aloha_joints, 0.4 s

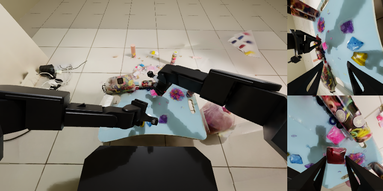R joints -51 14 80 -56 -54 6 68, 601 -82 65, 4 0 -100, 77 -64 3, 51. L joints 47 -30 -103 100 -1 -2 -45, 460 22 106, 53 -40 -75, -73 23 -64, 64. Torso joints 268. Base. Camera 220 23 646, 52 0 -86, 1 -100 1
[0.820, -0.523, -1.794, 1.742, -0.023, -0.036, -0.785, 0.64, -0.888, 0.252, 1.392, -0.972, -0.941, 0.098, 1.179, 0.51, 0.268, 0.000, 0.000, 0.000]

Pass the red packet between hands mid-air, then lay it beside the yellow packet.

[0.660, -0.535, -1.798, 1.682, -0.417, 0.283, -0.820, 0.57, -0.821, 0.242, 1.303, -1.120, -0.945, -0.342, 1.285, 0.47, 0.268, 0.000, 0.000, 0.000]
